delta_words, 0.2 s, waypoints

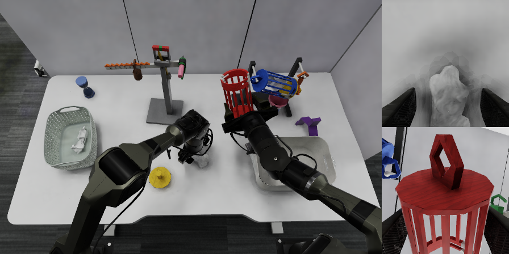R 134 594 380, -22 34 91, -94 16 -29, 71. L 6 835 330, -1 100 0, 61 0 79, 63. Camera 857, 0 89 46, 100 0 0

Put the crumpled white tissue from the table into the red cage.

R right 0 close 40 L left 1 down 2 tipaway 0 close 10
